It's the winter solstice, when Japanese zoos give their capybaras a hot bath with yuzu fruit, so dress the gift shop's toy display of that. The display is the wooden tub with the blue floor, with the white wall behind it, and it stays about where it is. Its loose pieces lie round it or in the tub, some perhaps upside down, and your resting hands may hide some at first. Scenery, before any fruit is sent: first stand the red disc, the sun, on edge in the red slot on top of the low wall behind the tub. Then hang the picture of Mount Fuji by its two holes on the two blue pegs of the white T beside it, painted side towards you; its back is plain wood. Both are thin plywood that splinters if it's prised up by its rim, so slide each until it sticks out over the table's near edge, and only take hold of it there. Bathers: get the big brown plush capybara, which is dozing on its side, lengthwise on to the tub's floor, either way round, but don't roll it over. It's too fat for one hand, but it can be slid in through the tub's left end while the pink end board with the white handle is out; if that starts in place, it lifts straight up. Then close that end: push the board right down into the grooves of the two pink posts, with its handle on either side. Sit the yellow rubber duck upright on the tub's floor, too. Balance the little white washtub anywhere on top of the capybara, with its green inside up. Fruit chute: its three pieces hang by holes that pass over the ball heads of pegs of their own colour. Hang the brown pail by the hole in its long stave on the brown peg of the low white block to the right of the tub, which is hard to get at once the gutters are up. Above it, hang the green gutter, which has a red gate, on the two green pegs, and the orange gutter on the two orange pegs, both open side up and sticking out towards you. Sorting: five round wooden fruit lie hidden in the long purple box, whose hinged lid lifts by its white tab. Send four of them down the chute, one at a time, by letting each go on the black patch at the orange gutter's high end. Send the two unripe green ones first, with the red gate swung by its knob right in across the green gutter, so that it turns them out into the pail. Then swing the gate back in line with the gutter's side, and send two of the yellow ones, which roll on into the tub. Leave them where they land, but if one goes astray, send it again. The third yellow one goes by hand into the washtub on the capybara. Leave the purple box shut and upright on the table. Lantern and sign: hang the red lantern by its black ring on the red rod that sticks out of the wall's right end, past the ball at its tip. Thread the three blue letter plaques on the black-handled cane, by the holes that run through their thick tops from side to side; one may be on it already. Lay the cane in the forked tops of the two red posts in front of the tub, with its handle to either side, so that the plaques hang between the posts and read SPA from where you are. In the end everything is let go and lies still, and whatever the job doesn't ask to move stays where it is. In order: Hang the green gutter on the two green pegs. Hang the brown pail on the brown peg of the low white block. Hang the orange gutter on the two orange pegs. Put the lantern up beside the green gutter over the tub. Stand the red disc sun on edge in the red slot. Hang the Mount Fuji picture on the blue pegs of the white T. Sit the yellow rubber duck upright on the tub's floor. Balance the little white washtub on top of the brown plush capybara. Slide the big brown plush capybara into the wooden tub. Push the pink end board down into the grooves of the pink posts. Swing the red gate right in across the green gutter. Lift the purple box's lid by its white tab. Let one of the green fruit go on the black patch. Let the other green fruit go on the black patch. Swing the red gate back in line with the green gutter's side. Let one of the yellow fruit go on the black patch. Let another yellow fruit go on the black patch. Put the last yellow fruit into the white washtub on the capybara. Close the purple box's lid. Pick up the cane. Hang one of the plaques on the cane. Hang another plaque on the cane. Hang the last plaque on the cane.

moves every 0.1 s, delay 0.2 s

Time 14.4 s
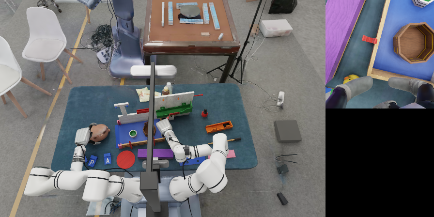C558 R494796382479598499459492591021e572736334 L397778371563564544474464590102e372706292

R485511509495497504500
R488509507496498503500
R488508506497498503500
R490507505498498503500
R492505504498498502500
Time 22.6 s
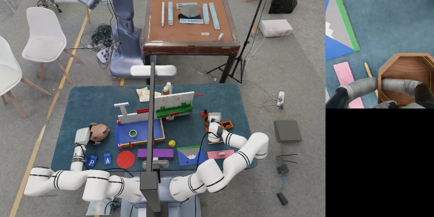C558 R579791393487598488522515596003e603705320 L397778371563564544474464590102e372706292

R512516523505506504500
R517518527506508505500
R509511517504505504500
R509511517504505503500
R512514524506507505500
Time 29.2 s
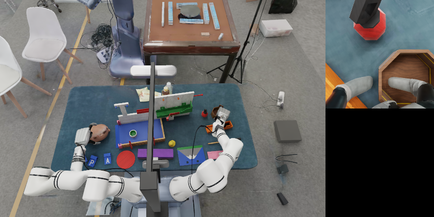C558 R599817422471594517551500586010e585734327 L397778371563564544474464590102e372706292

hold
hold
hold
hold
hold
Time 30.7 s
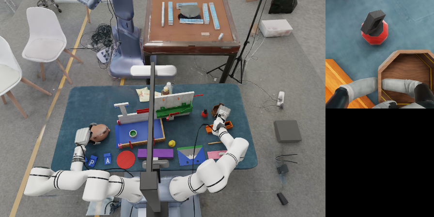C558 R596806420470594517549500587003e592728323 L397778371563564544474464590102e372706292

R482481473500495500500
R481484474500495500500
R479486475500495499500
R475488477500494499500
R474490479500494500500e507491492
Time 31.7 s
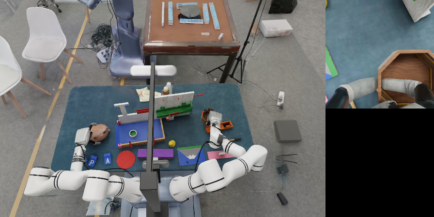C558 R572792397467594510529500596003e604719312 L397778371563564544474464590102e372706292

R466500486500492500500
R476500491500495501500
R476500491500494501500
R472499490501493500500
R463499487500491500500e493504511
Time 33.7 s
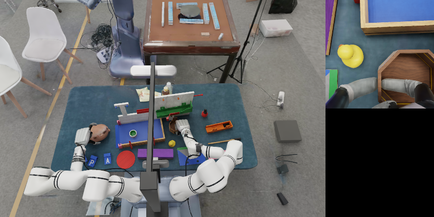C558 R522809389467594495487500599003e587734324 L397778371563564544474464590102e372706292

R494506503500499501500
R495506503
R495506503
R495506503500499500500
R495505502
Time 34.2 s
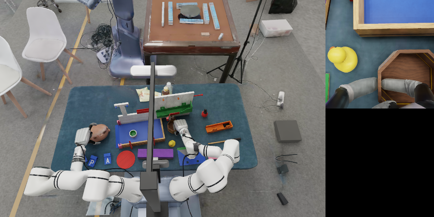C558 R520812391467594495486500599003e585735325 L397778371563564544474464590102e372706292

R497502501
R497500500
hold
hold
hold
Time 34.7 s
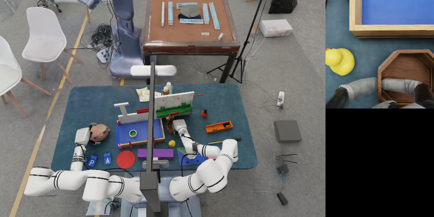C558 R519813391467594494485500599003e583736326 L397778371563564544474464590102e372706292

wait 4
R500500502
R500500503
R499501504
R498501506
R499501504
R499500505
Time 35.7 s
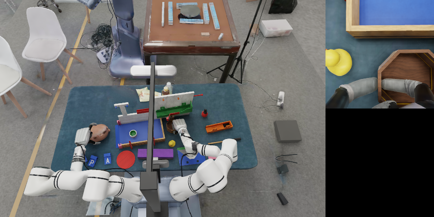C558 R519813393467594495485500599003e583736327 L397778371563564544474464590102e372706292

R499500506
R499500504
R499500504
R499501505
R498500507
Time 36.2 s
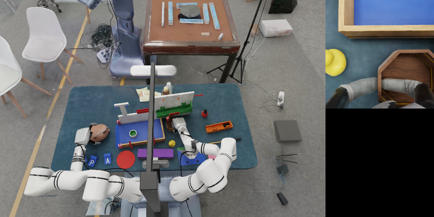C558 R518813396467594495485500599003e581736328 L397778371563564544474464590102e372706292

R498500507
R498500506
R499500505
R499500502
hold
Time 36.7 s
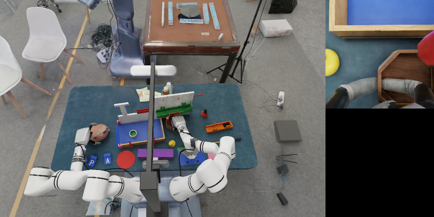C558 R518813399467594495485500599003e580735329 L397778371563564544474464590102e372706292

R500500500
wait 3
R500502500
R500504500
R500503500500500500523
R501501500500500500523
R501500500500500500513
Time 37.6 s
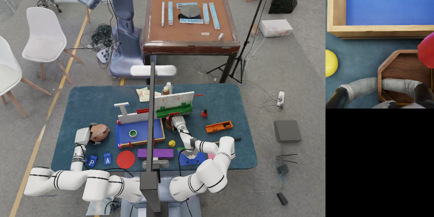C558 R517814399466594494485500599005e580736329 L397778371563564544474464590102e372706292

R501501499500500500505
hold
R501501499
hold
hold
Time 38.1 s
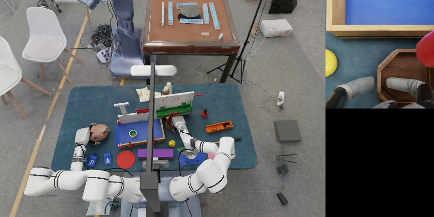C558 R518814399466594495485500599015e581735329 L397778371563564544474464590102e372706292

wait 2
R501495500
R502490500
R507480502500500498500
R510472503
R521478505501500495500
R532488504501500491500
R526495503500500492500
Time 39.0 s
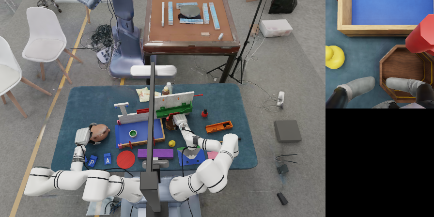C558 R522805399470595494484501599015e584729331 L397778371563564544474464590102e372706292

R525499503500499492500
R530502503501499490500
R537503504501499488500
R525503502500500492500e503490502
R524502503500500493500
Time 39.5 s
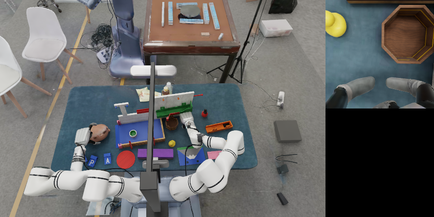C558 R538805401487599495483503598015e588722332 L397778371563564544474464590102e372706292

R529503503501498490500
R538503505501499488500
R524502502501500493500
R524502503501499493500
R530503503501498490500
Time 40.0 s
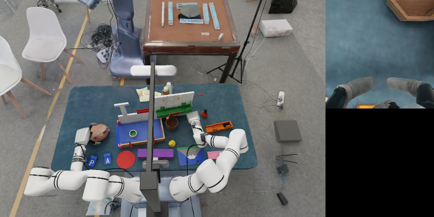C558 R551807402501600496483504598015e590718332 L397778371563564544474464590102e372706292

R539503504501499488500
R524502502500500493500e500494502
R524502502500500493500e500494503
R527502504501499490500
R531502504501499490500
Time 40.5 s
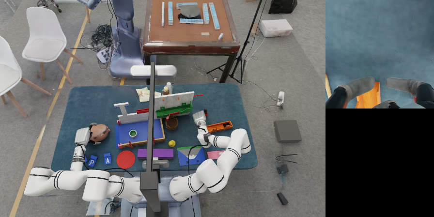C558 R566808403518598497481507598015e592717331 L397778371563564544474464590102e372706292

R524502503501499492500
R520502502500499494500
R516501502500499495500
R514501502500499495500
R511501502501500496500
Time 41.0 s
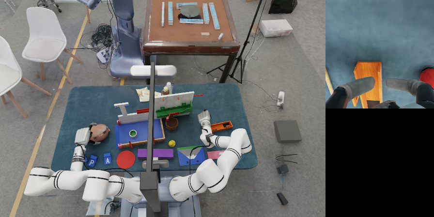C558 R577809405529596498481508598015e592716331 L397778371563564544474464590102e372706292

R509501501
R508500501500500498500
R508500501500500497500
R508500501500499497500
R506500501
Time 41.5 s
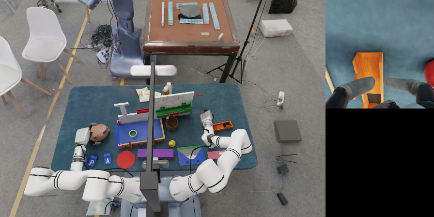C558 R581810405533594498481508598015e593716330 L397778371563564544474464590102e372706292

R504500501
R502500501
hold
hold
hold
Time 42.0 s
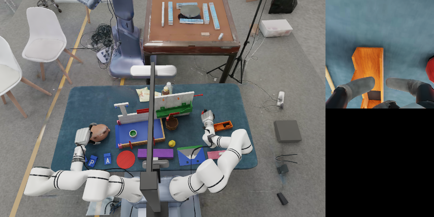C558 R583810405535594499480509598015e592717330 L397778371563564544474464590102e372706292

R501505500501500499500
R502511500
R503516500
R504515500
R502513500
R502510500
R501505500
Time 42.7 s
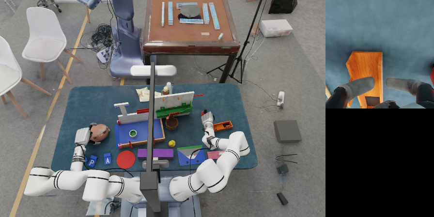C558 R584816405535594499481508598015e591721329 L397778371563564544474464590102e372706292

R501505499
R500506500
R501508500
R501507500
R501506500
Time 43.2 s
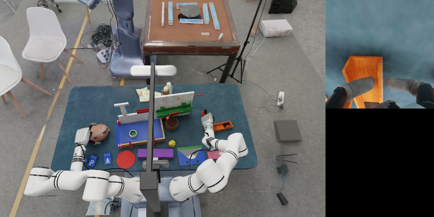C558 R585820405535594499481508598015e590724329 L397778371563564544474464590102e372706292

R500503500500500500481
R500501500500500500481
R500500500500500500495
hold
hold
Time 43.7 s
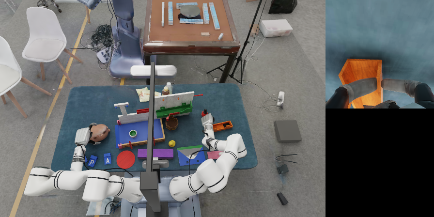C558 R585821405535593499481508598003e590725329 L397778371563564544474464590102e372706292

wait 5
R500496500
R500491500
R498480499
R496472499500498500500
R487470497500494502500
R482471493499491502500 L501500500
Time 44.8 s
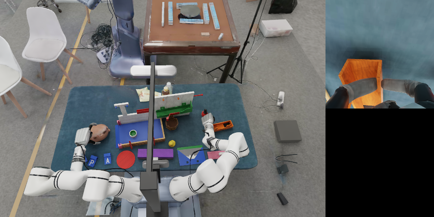C558 R584815404535594499479509597003e592720329 L397778371563564544474464590102e372706292

R485481493499493502500
R483483492499493502500 L505499499499502500500
R477482488498490503500 L510498499499503500500
R474481488498488503500 L512498499499504500500
R476481488498488503500 L518497497498506499460
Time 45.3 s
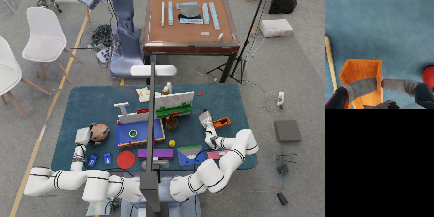C558 R573803399530595502463510592003e598708327 L399778371564564542476465591102e372705292

R474480488498488503500 L523496496497508499460
R474481488498488503500 L525495497497508499460
R475482488498488503500 L529494496497510500462
R476482487498488503500e503478495 L534493495496511500475
R476482487498488503500 L535493495496512499500
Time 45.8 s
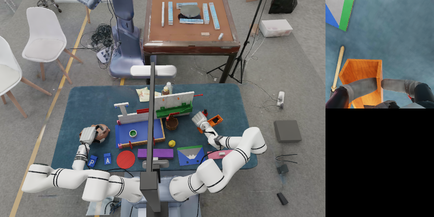C558 R561795393525597504445511583003e601698324 L409776369569565531487469594026e372701295

R478483486498488502500 L535493494496512499500
R479484486498488503500 L535494494496512500500
R480485486498488503500 L537493495496512499500
R482486486499487502500 L537493495496512499500
R482486485499487502500 L537493494496512499500
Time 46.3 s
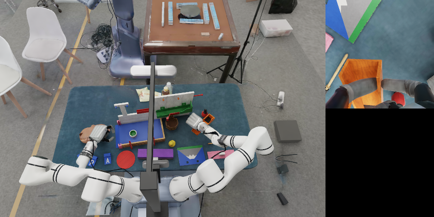C558 R549786385518598504427511568003e603691319 L429772367575565510508476597021e374694301

R483487484499488502500 L536493494496512499500
R484487484499488502500 L536493494496512500500
R486488484499487501500 L536492495496512500500
R486489484499487501500 L536492495496512499500
R486490483499488502500 L536492495496512499500
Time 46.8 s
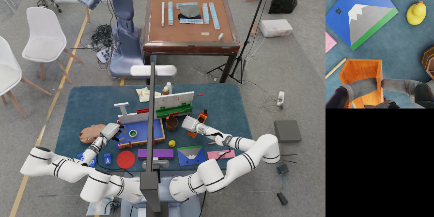C558 R542781377515599505415510551003e607693310 L445769364576564491526482595021e376689308

R487490483499488502500 L537493495496512499500
R487490483498488502500 L537492495496512499500
R487489484498488503500 L536492495496512500500
R487490484499488503500e501515493 L536492495497512500500
R487490483499488502500 L536492495497512499500
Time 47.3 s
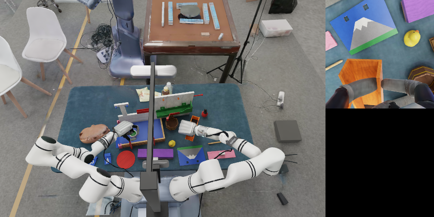C558 R535776369510599506405508531003e610701302 L464765362573561471545489589021e382685317

R487490483499488502500 L537493495496512499500
R487489483499488502500 L536494496497513500500
R486490483499488502500 L536493495497513500500
R486490484499487502500 L536493495497512500500
R486490484499487502500 L536493495497512499500
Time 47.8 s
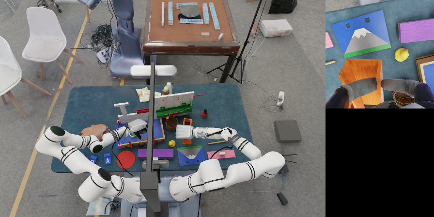C558 R529771359506600505401505510003e610705302 L482762359566557452562494578021e390682327

R486489484499487502500 L536494495497512499500
R484488481499485502500 L536494496498513500500
R483487479499485503500 L535494496498512500500
R487490484499489502500 L524496498500509500500
R489491487499490502500 L510499499501504500500
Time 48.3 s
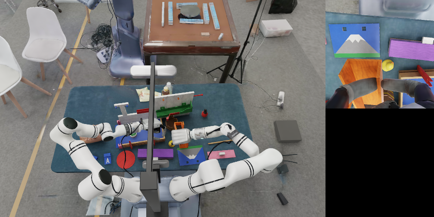C558 R521766349501600503401502484003e608706307 L501758357555551434577498563021e400682336

R489491487499489502500
R488492486499489502500
R491493490500492501500
R493494492500494501500
R494495493500495501500
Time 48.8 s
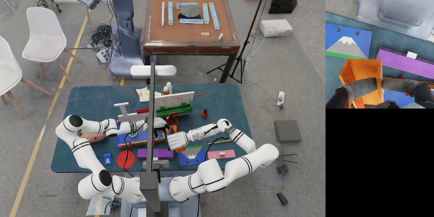C558 R517763343499600501405499469003e607706312 L502758357554552434579497562021e404682338

R494496494500495501500
R495496495500495501500
R495496495500496501500
R495496495500496501500
R495497496500496501500
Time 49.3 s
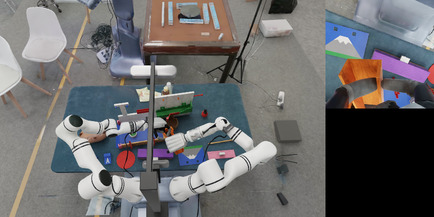C558 R515761340497600500408498462003e606706315 L502758357554552434579497562021e404682338

R497498498
hold
hold
hold
L501502498499500501500
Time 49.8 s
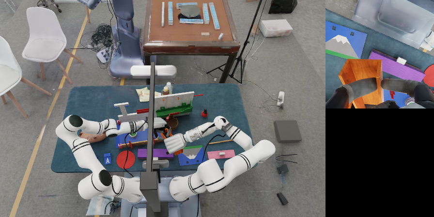C558 R514760339497600500409497459003e605707316 L502758357554552434579498562021e404682339

L503504496
L507508490498500502500
L509509487497500502500
L506507490497500501500
L505505493
L506505493499500501500
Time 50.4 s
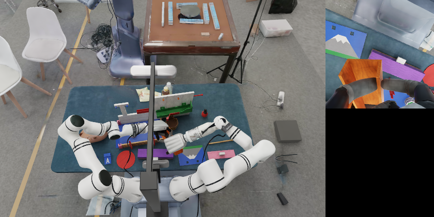C558 R514760339497600500409497459003e605707316 L505761353552551432579501562021e404684340

L506505492
L505504493
L503502496
L503502496
L504503496
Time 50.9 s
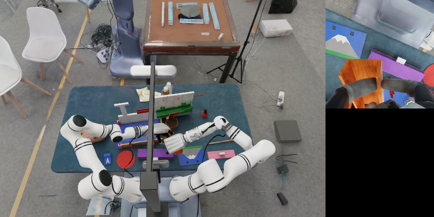C558 R514760339497600500409497459003e605707316 L507764350552551432578503562021e406686341

L505503494
L504502495
L502501497499500500480
L501500499500500500480
hold
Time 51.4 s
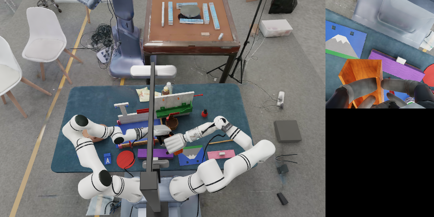C558 R514760339497600500409497459003e605707316 L508765348552551432578503562005e407687342

hold
hold
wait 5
R500500500500500500521
R500500500500500500521
R500500500500500500512
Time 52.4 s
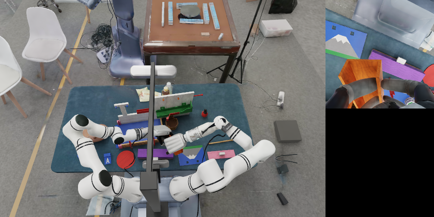C558 R514760339497600500409497459004e605707316 L508765348552551432578503562005e407687342

R501501500500500499505
hold
hold
hold
hold
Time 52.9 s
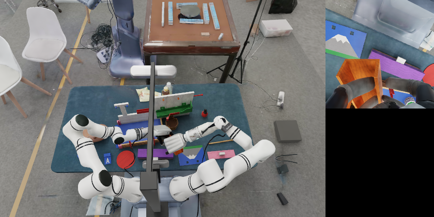C558 R514760339497600500409497459013e605705316 L509765348552551432579503562005e407687342

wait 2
R500495500
R500490500
R500479500
R501471500
R506472502500503501500 L500500503500499500500
R511478503499506501500 L501500505500497501500
R521490506496511501500 L502501512502494502500
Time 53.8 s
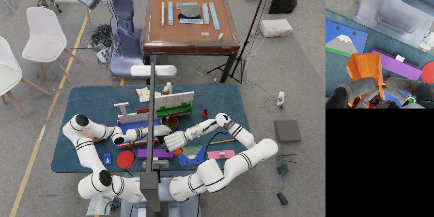C558 R514750339497600500408497460013e606701314 L509765348552551432578503562005e409686342

R527498508495515502500 L504500515503491502500
R531504510494517502500 L505501521504486503500
R531504510494517502500 L506501525504484504500
R531505511494518502500 L507502527504483505500
R531505511494518502500 L507502528505482505500
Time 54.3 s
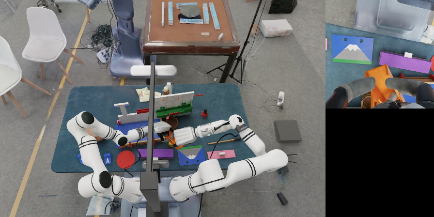C558 R529749344493599491401492488013e610699300 L510766360562559449562503579005e420682345

R531504511494518502500 L508502528506482505500
R532504510494518502500 L508503528506483505500
R532505510494518502500 L508502528506483505500
R532505511494518502500 L508501529506482505500
R531504511494518502500 L509500529506482504500
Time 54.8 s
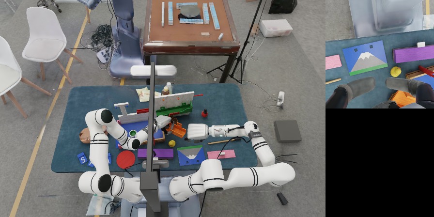C558 R544752349485598483403489520013e612698288 L513767375569569477533499594005e440680346

R531504511494518502500 L509500530506483504500
R532504511494518501500 L509501530507483505500
R532505511494518501500 L509500530507482505500
R528504510495516502500 L510501529506482505500
R524504508495514502500 L509500529506483504500
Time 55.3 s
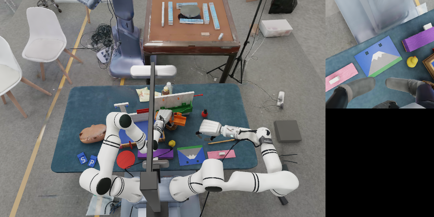C558 R558754354478595479413490548013e611697281 L516768389565576503505491599005e457684344

R514502505497508501500 L506500518504489502500
R506501502499503500500 L505500515503491502500
L504500517503490503500
L506499516504490502500
L504500512503493501500
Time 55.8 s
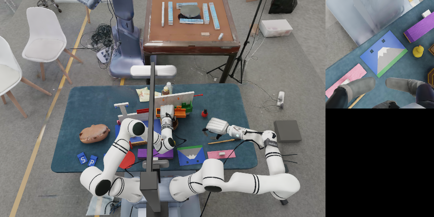C558 R564755356474594478419491558014e611697279 L518769400557579524482484597005e470692339

L503500510502494501500
L502500509502495502500
L504500507502496501500
L503500507502496501500
L503500507502496501500
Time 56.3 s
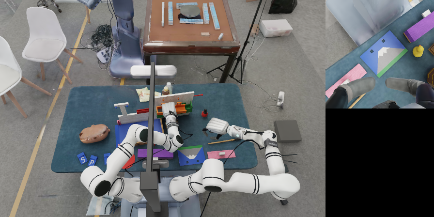C558 R564755356474594478419491558014e611697278 L519769405553579531474480594005e476698335

L503500507502496501500
L503500504
L502499501
hold
hold
